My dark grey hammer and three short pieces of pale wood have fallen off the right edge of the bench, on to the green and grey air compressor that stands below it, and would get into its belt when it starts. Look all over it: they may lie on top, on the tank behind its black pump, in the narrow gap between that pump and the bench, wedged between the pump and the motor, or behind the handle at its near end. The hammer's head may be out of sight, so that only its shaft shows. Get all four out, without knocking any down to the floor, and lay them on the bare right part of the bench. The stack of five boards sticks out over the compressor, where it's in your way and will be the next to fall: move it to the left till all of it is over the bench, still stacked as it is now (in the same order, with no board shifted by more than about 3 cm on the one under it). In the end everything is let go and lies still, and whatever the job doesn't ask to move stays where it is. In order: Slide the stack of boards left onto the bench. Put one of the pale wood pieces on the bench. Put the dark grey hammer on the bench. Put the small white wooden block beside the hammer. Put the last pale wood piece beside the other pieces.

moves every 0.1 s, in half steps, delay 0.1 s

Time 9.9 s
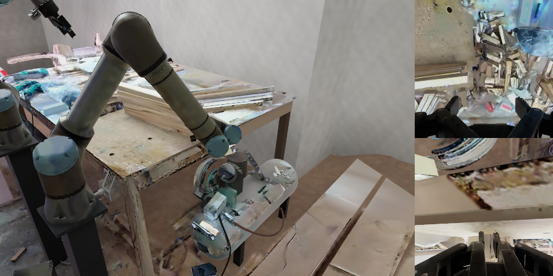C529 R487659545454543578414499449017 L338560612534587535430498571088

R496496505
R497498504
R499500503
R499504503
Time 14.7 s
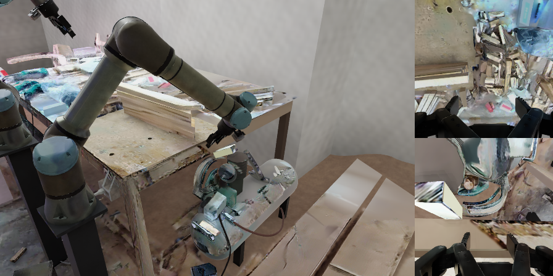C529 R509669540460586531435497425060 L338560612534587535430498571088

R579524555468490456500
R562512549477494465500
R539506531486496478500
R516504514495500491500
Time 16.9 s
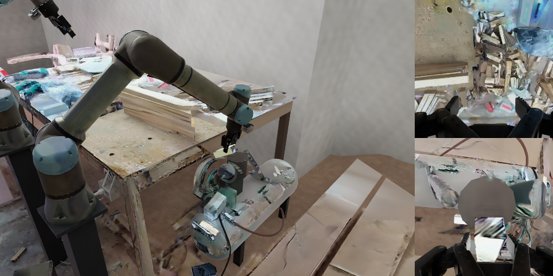C529 R528681547486599509438498421060 L338560612534587535430498571088

R496516502499500498460
R496506502499500498460
R497502499500500500460
R498498501500500500460
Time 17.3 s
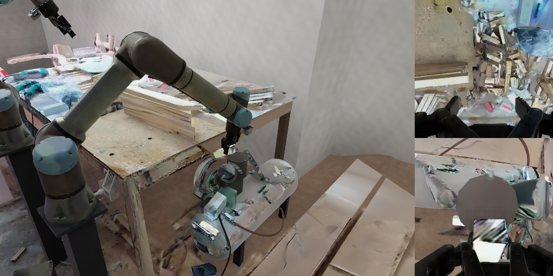C529 R528684547487599509438499421043 L338560612534587535430498571088

R498498501500500500460
R500498500500500500460
R500498500500500500460
hold
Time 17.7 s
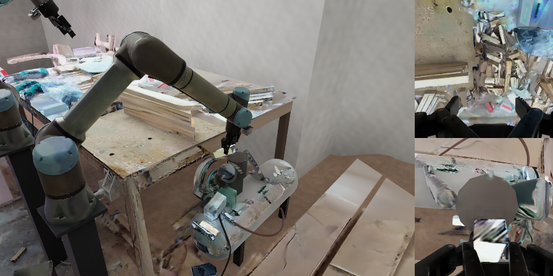C529 R528684547487599509438498421042 L338560612534587535430498571088

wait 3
R510488493
R519478485
R527470479
R526470477
R499456455
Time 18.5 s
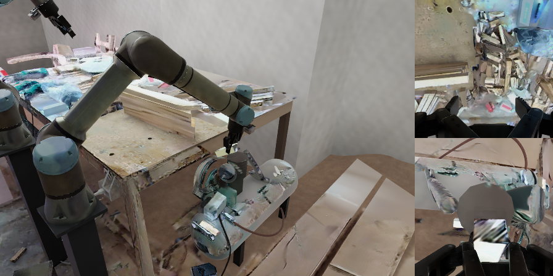C529 R530680545486599508438498421042 L338560612534587535430498571088

R474440434
R447430417
R442430416
R436430414
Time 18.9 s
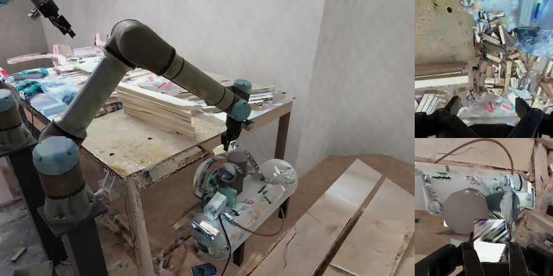C529 R525670533486599509438498421042 L338560612534587535430498571088

R436430414
R430430419
R424430425
R413430442
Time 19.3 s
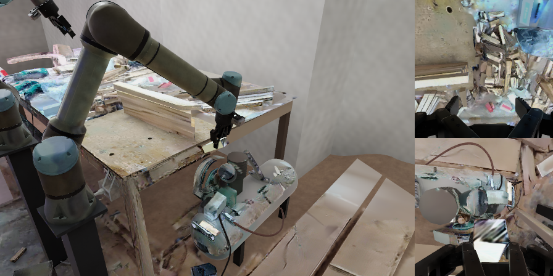C529 R512657518486599509438498421042 L338560612534587535430498571088

R405432458
R397432469
R396432471
R395432469
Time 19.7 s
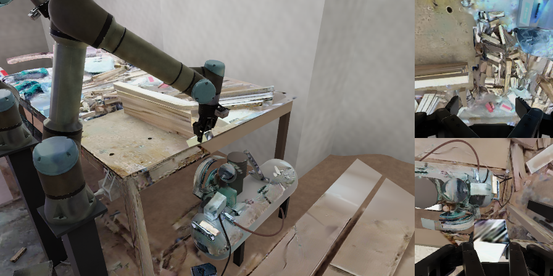C529 R492643509487599509438498421042 L338560612534587535430498571088

R395432469
R395432469
R396432471
R436458482
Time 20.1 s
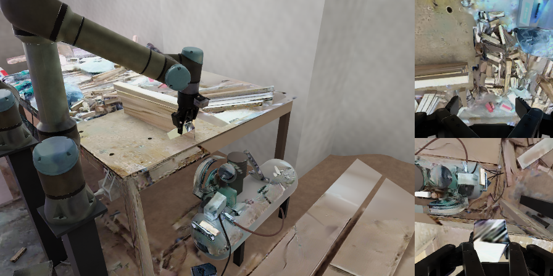C529 R475632504487599509438498421042 L338560612534587535430498571088

R473482492
hold
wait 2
R494512514504498503490
R475538547511498512490
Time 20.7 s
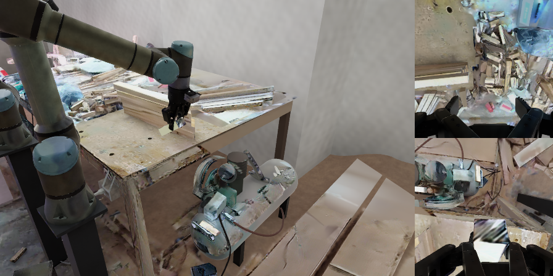C529 R470628503487599509438499421042 L338560612534587535430498571088

R445574593523496526490
R414598627531498538490
R391606644538498546490
R379598639536500547490
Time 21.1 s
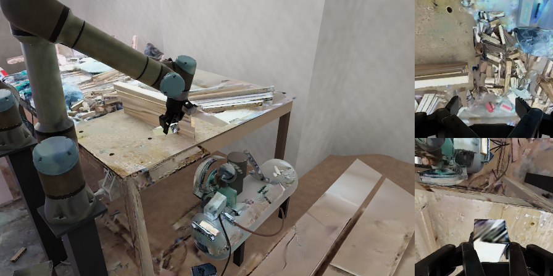C529 R459641520470593523440500420042 L338560612534587535430498571088

R382584619533500546490
R399562592527502538490
R432538556518502525490
R468516526507502510490
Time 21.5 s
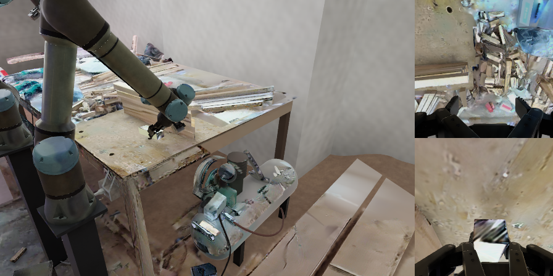C529 R439655540448575540439500421042 L338560612534587535430498571088

R491504505
hold
hold
hold
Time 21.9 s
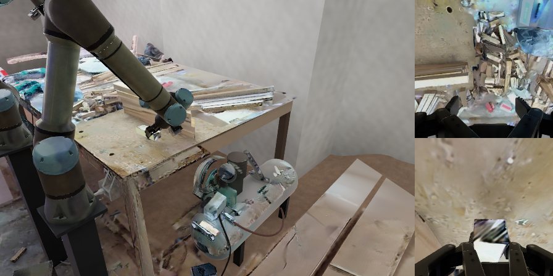C529 R437657542446573542439500421042 L338560612534587535430498571088

hold
R500512500
R500524500
R500524500
R500520500
R500518500
